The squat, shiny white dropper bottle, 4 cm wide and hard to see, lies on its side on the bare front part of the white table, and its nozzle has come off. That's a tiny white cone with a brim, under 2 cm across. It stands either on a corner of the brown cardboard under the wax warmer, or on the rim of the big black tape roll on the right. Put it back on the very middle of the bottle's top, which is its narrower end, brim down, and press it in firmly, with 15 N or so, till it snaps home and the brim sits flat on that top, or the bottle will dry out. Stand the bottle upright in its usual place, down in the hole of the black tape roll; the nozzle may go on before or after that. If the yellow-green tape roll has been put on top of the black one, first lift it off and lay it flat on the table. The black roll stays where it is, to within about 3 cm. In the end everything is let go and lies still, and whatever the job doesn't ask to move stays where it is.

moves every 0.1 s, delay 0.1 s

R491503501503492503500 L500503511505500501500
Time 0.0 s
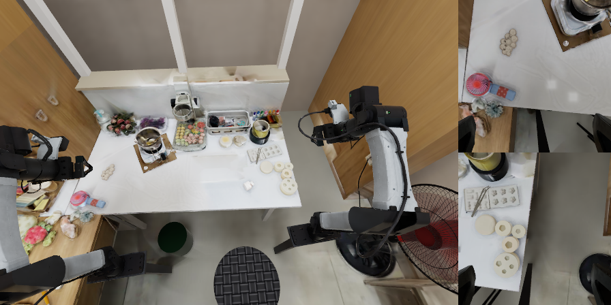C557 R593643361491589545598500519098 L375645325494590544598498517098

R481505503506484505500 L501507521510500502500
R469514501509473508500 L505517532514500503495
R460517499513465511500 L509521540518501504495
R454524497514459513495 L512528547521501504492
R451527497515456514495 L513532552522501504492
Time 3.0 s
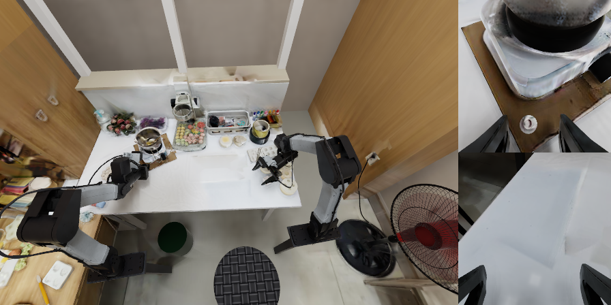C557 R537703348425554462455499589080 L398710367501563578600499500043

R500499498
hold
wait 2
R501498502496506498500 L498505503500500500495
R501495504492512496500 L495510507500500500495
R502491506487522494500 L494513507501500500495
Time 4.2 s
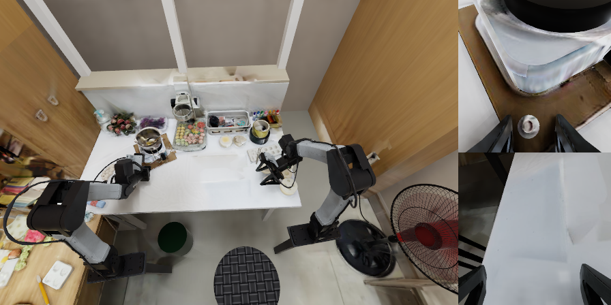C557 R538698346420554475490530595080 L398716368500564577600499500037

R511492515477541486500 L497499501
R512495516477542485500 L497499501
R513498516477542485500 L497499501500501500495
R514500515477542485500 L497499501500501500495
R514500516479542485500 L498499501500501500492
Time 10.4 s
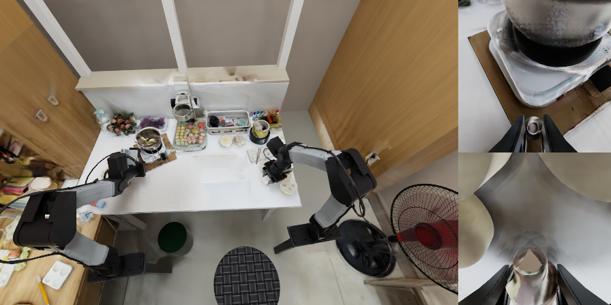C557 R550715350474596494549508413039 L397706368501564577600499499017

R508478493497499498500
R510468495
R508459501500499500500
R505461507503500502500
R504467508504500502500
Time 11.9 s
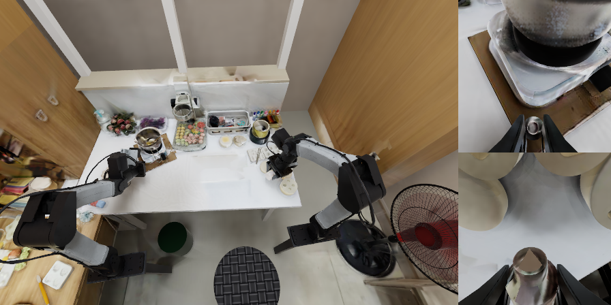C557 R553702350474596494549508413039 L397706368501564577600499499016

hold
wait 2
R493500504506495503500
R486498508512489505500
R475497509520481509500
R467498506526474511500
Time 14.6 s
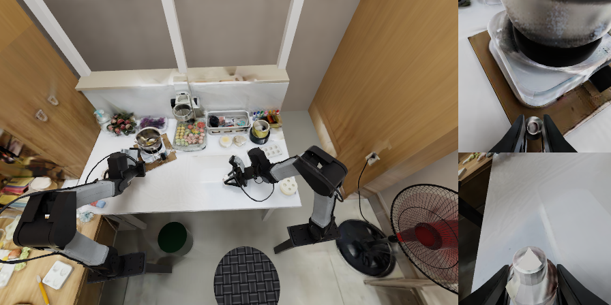C557 R500707346410542490511545589040 L397706368501564577600499499016

R468501484529465517500
R472506484525469515500
R479515484518476510500
R483521486512481507500
R490523487507487505500
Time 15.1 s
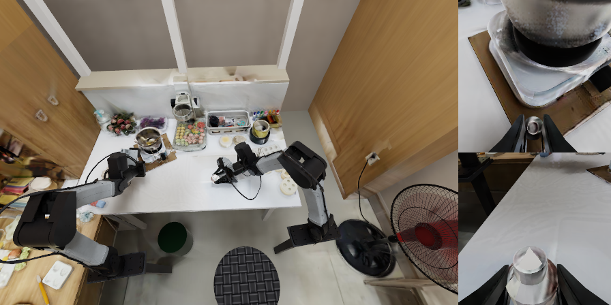C557 R486707347411533469469507595040 L397706368501564577600499499016

R494522488504491504500
R498518487501493503500
R498514488500494503500
R497508489500495503500
R496505490500495503500
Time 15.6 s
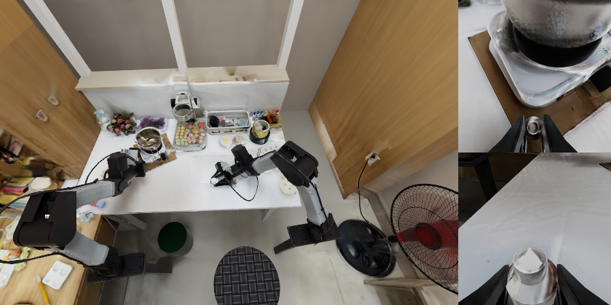C557 R485713346413534465463502593040 L397706368501564577600499499016

R497505490500496503500
R497505490499496503500
R497506490499496502500
R497506489499496502500
R498505491499497501500
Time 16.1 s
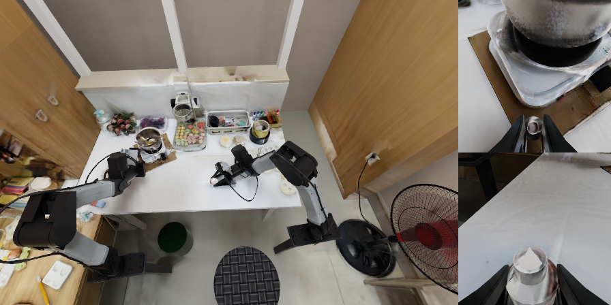C557 R485713346413533464462501593040 L397706368501564577600499499016

R499505493
R501505496
R502505498
R502505499
R502505499
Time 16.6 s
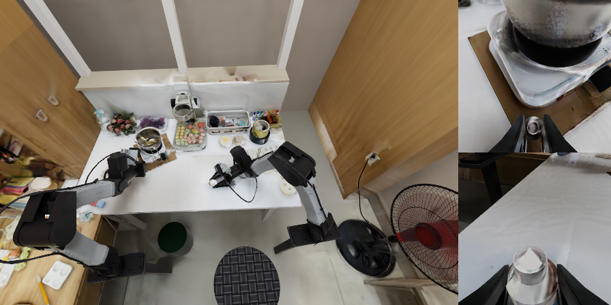C557 R484713344413531461459499591039 L397706368501564577600499499016

R502505499
R502505499
R502505499
R502504499
R502504499
R502504499
R502504499
R502504499
R502504499
R502504499
R501504499
R501503500
R501503500499500499529 L508497494501502500500
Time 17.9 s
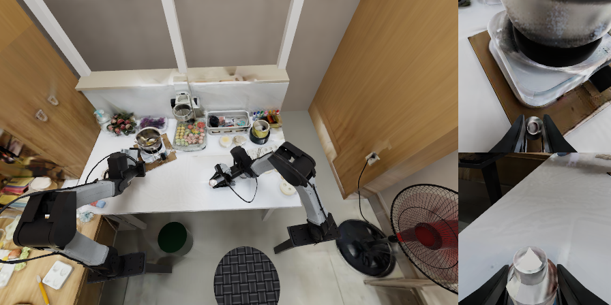C557 R484713344413530462459499591039 L397706368501564577600499499016

R501503500499500499529 L516494488501504500500
R499499501500500501517 L531492474501509500500
R497494503 L544490462501513500500
R508488505500500501500 L554488455501516500500
R518483508500499500500 L559490453500517500500
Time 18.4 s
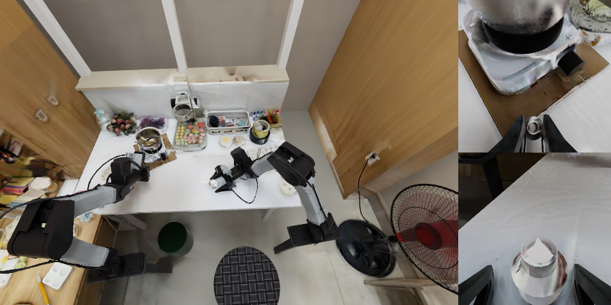C557 R485715343414532461459502591067 L407704362508563577599499490016

R537472517498504498500 L563495454498519500500
R553460526496508496500 L564499455496520501500
R566459542496522490500 L565500461496520501500
R568459552499532486500 L565499465496519501500
R567464552498537482495 L566499473496518501500
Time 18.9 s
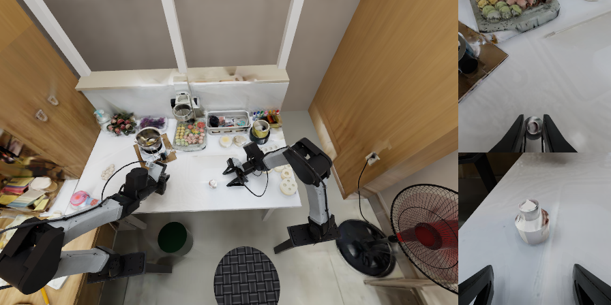C557 R503711351413541471475514596067 L436699347533561572591499459016

R565470553496540480495 L568495482498518501500
R562474555494541479493 L568494491499516501500
R561477555493541478500 L565496493498515502500
R558475559494542478495 L554497495498512502500
R555468566496542478500 L546496496499510501500
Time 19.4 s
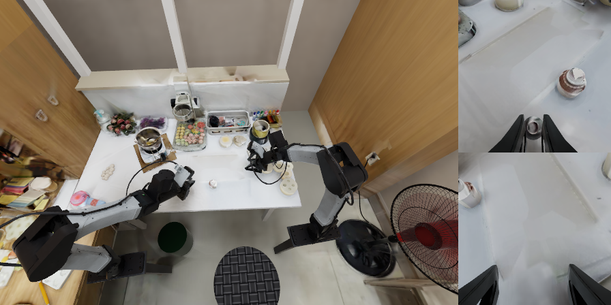C557 R528706369425565507529523593059 L466697341551562560577499436016

R552463573497542478500 L533498496499507502500
R552463575497542478500 L526500495498506502500
R549468576497540479495 L518500496498504502500
R548477572494538480495 L513500497499503502500
R541479564495532483495 L506502496499502502500
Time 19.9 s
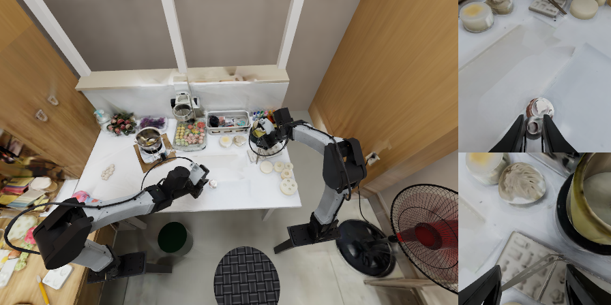C557 R545696396457584532575513565053 L480694342557560556571499430016

R535475558498527487500 L502503496498502502500
R526472546501521491500 L500504496498501502500
R520472538503516494500 L499504496
R514472530505511497500 L499504497
R510472527506508500500 L499504497
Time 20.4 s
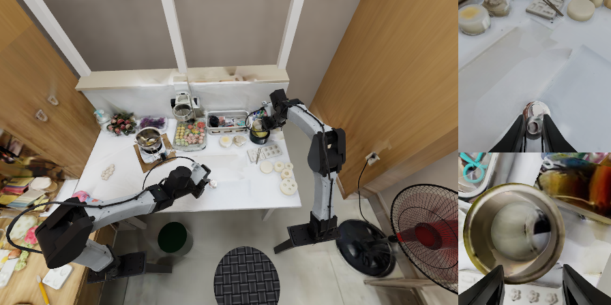C557 R553692415481591536591502542050 L481694341557560556571499429016

R508475520506506501500 L499503497
R507478516507504502500 L500502498
R506481512506503502500
R504481512506502502500
R504481512507502502500
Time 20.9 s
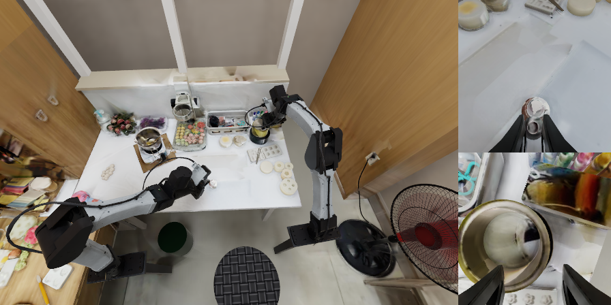C557 R555690418484592537593501538050 L481695341556562555571499429016

R504480513507502503500
R503481513507501503500
R501482512507501503500
R498485509506500502500
R497491504504499501500
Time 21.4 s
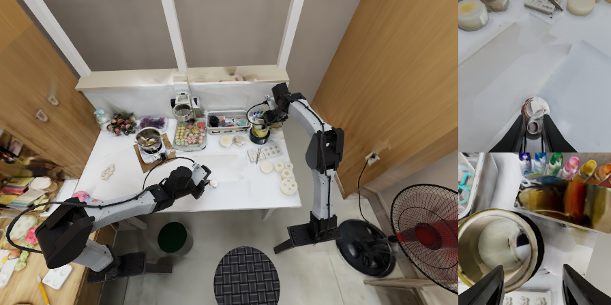C557 R557688421485590540593500536050 L481695341556562554570499429016

R497493501
R498493500
R498494498
R499495498
R499495498
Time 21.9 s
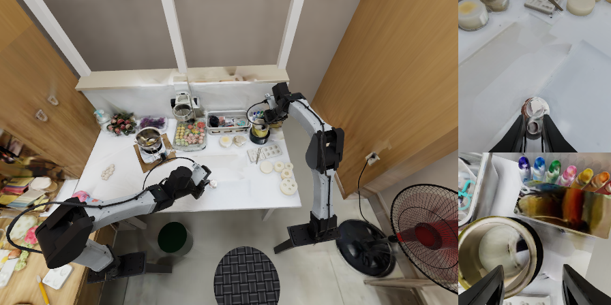C557 R556687422484589542593500536050 L481695341556562554570499429016

R500496498
R500499498
R500502498
R500503498
R501504498
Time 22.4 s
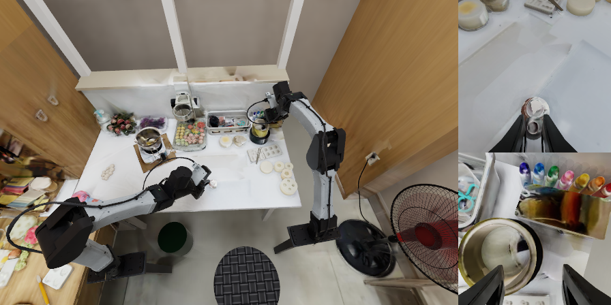C557 R556685422484589543593500536050 L481695341556562554570499429016

R501504498
R500503499
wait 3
R498508507500500500495 L503500502
R496515514500500500495 L505501504
R495524518501500501495 L508502505
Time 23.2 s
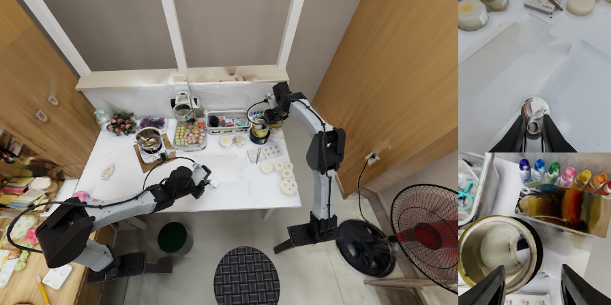C557 R556686422484589543593500536047 L481695341556562554570499429016

R494533519 L508503506
R496541514 L508503506
R496544508 L508503507
R498542504496500499500 L508502506
R498537502496500499500 L507501506
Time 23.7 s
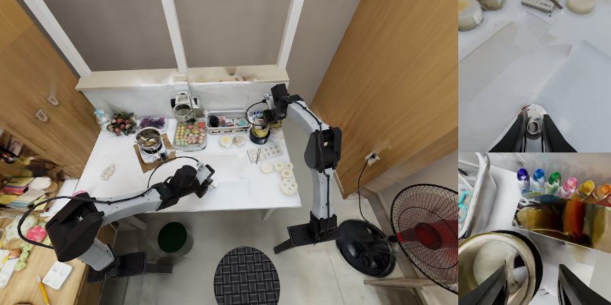C557 R555691426483587545593499536043 L484698343556564553570499428016

R499530503496500499500 L505500505
R499527502496500499500 L504499505
R499525501496500499500 L503497504
R499524501496500499500 L502496503
R499523501497500499495 L501496502
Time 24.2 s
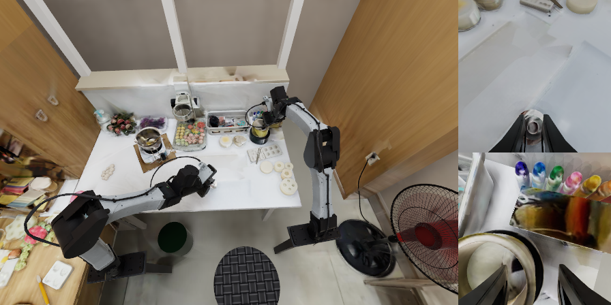C557 R555694426483588545593500536043 L486699343556564553570499428016

R499523501496500499495 L501497502
R500520500497500499492 L501497502
R500514499497500499492 L501497502
R500504499499500500492 L500498501
R499498500501500500492
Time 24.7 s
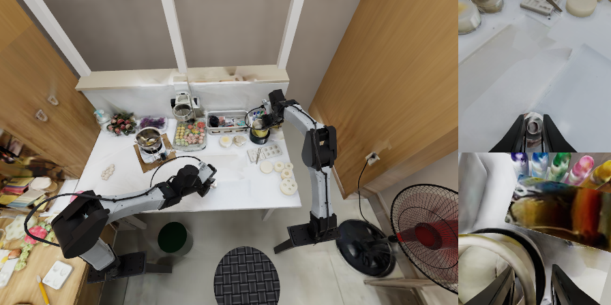C557 R555700426484589542593500536032 L486698344557563554570499428016

R499497500501500500492
R500498500500500500492
R500498499500500500492
R500498499500500500492
R500498499500500500492
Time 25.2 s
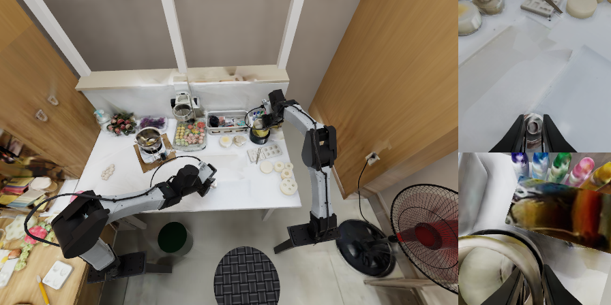C557 R555700427484589542593500536017 L486698344557562554570499428016

R500498499500500500493
R500498499500500500495
R500498499500500500495
R500498499500500500506
hold
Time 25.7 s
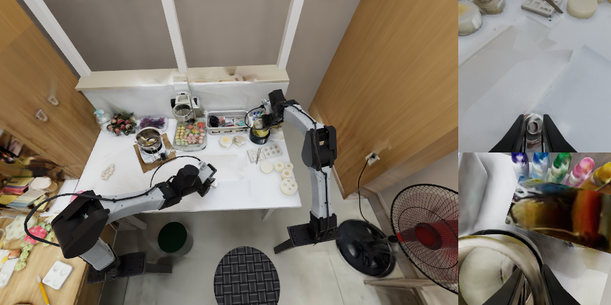C557 R555700427484589542593500536016 L486698344557562554570499429016

R500498499
R500498499
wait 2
R500493497499500500500
R501487495498500500500
R501481496
R501476498
R499473504502501501500
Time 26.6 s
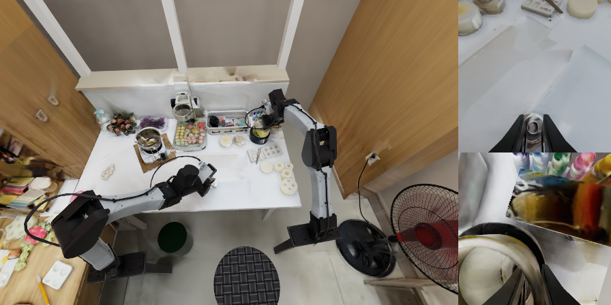C557 R555699425485591540593500536016 L486698344557562554570499429016

R498475506504501501500
R499483505503501501500
R499487504
R498487505503500501500
R498486506504500501500
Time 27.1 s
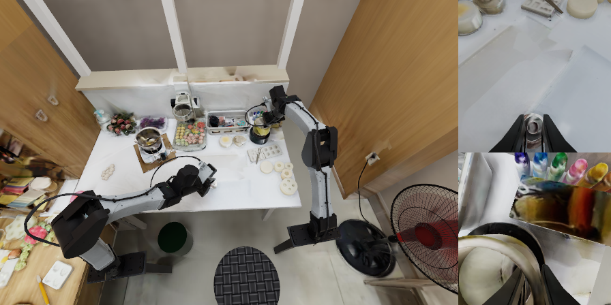C557 R555695425485591539593500536016 L486698344557562554570499429016

R498486507504500501500
R497486507504500501500
R498488506503500501500
R498494504
hold
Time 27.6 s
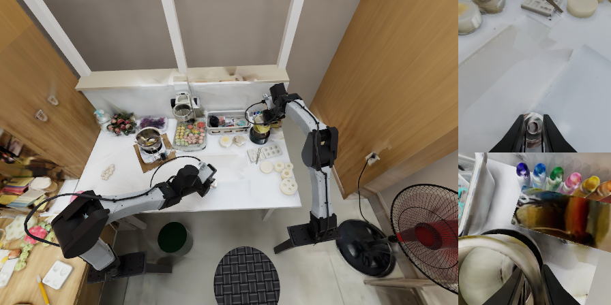C557 R555691427484589542593500536016 L486698344556562554570499429016

R500503499
R500504499
R500503500
R500503500
R500503500
R500503501
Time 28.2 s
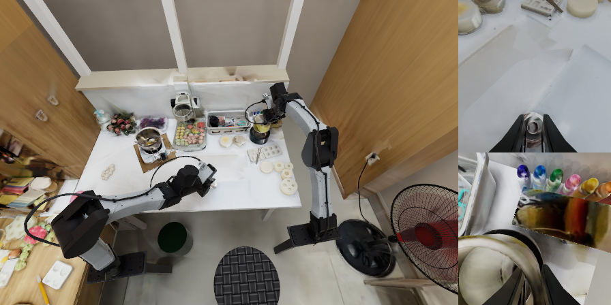C557 R555691426484589542593500536016 L486698344556562554570499429016

R500503501
R500503501
R500503500
R500503500
R500503500
R500503500
R500503501
R500503500
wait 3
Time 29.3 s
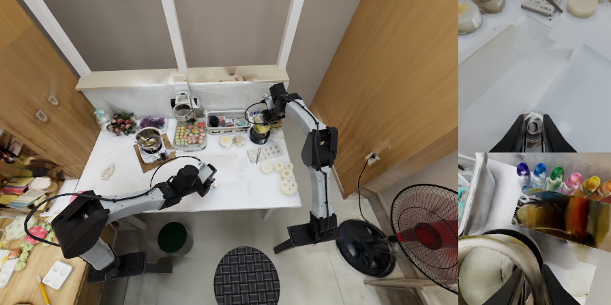C557 R555692426484590542593500536016 L486698344556562554570499429016

hold
R499493493504499501500 L500501500
R497487485507498502500 L500503500
R497485464507496502500 L500505500
R495472454510494503500 L501506501499500501500
R494467443511492504500 L501507501
R494472437511490504500 L502508502
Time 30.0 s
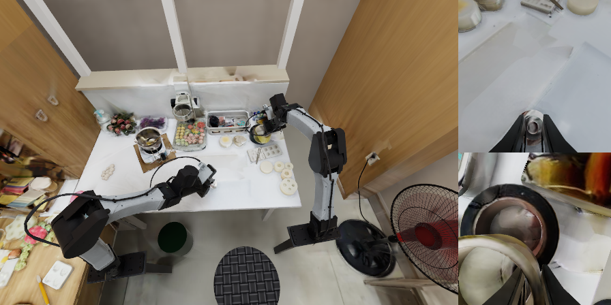C557 R555696411484591538592500539016 L485699344556563554570499429016

R494484429508489504500 L502510502499500501500
R493494425506489503500 L502513502
R488499424504488503500 L502516502498500502500
R485500424504487503500 L502518502498500502500
R479502431504487503500 L501518502498500503500
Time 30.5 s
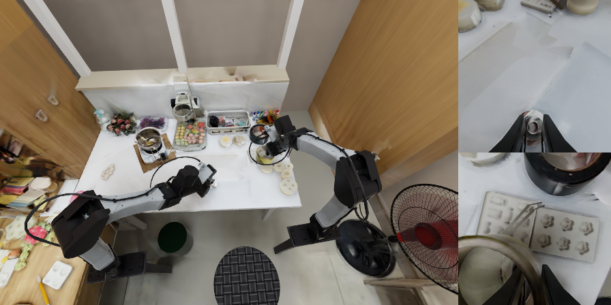C557 R554696379478590538586499551016 L485699344556563554570499429016

R476505436503488503500 L502515502
R474508452503490503500 L501514501
R476511464504492503500 L501514501
R484516481504496503500 L501514501
R489520491504499504500 L501513502
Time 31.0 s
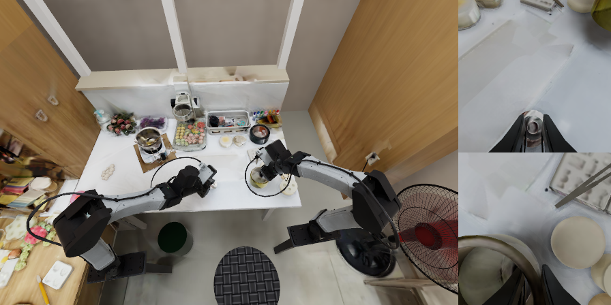C557 R544702354470590532574500567016 L486700344556564553570499429016

R495521500504501504500 L501511502
R497523502503502503500 L501504502
R500521501501502501500 L501501502
R502517499500502501500 L501499501
R501508500
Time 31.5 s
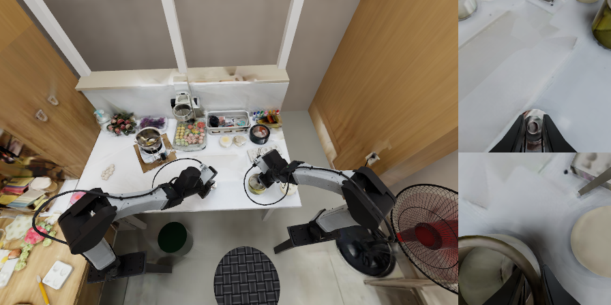C557 R542711352469589533573500568016 L486704344554565553570499429016

R502506499
R503506498
R504507497
R504507496
R504507496
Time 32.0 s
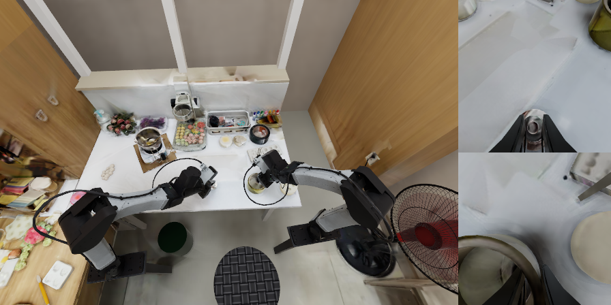C557 R542711353468588534573500568016 L486704344555565553570499429016

R505507496
R505507496
R505507496498501499527
R505507496498501499527
R505506496498501499516
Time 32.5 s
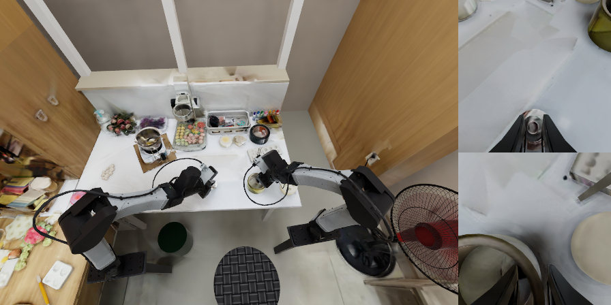C557 R542712352468588534574500568034 L486704344554565553570499429016

R503502498
R502501498
R502501498
R502501498
R502500498
R505492494498500498500
R507484491496500496500
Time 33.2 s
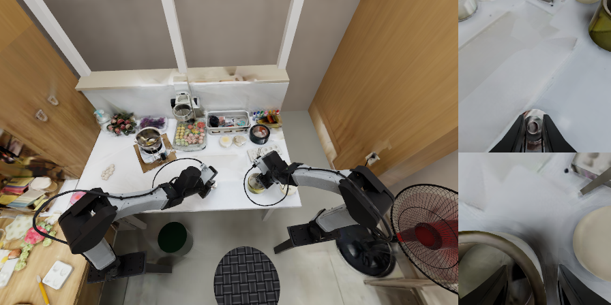C557 R542713352469589534574500567042 L486704344554565553570499429016

R507469491497500497500 L498507498498500501500
R503456496 L495515495497500503500
R500446495501499501509 L490528490494500506500
R500445489501497501509 L485542485491500509500
R502445476502495501523 L476559477487500513500
